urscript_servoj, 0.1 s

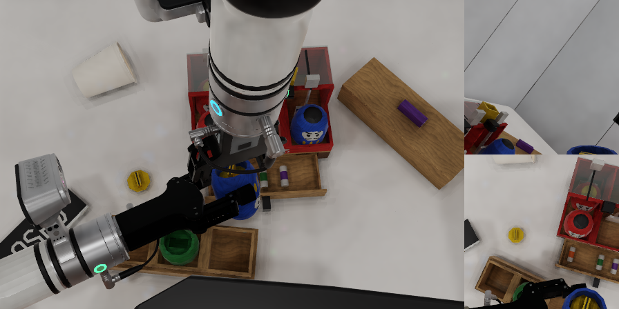R joints 99 83 40 80 -78 84 66, 288 4 256, 2 6 -100, 26 -96 -5, 56. L joints 1 -106 -60 -71 41 -56 86, 290 5 190, 37 -93 -7, -71 -33 62, 52. Camera 105 21 764, 36 -3 -93, -8 -100 0
servoj([1.7337, 1.4527, 0.6933, 1.3934, -1.3621, 1.4743, 1.1534]) # right
rq_move(31) # right
servoj([0.0172, -1.8452, -1.0547, -1.2447, 0.7213, -0.9817, 1.5069]) # left
rq_move(47) # left

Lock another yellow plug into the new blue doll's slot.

servoj([1.6011, 1.3022, 0.7885, 1.5742, -1.3636, 1.4324, 0.7742]) # right
rq_move(0) # right
servoj([-0.0560, -1.7229, -0.9671, -1.3265, 0.6538, -0.8799, 1.0615]) # left
rq_move(213) # left
